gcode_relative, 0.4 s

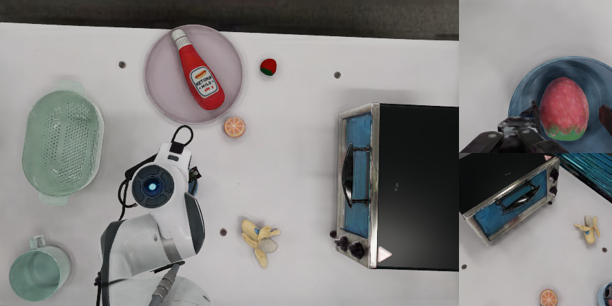R 450 133 44, 0 0 -100, 51 -86 0, 57. Camera 499 29 1055, 4 -3 -100, 2 -100 3

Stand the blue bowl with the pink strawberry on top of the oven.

G91 G1 X20.8 Y-34.8 Z32.6 A0.1 B-0.1 C-0.1 S26.1
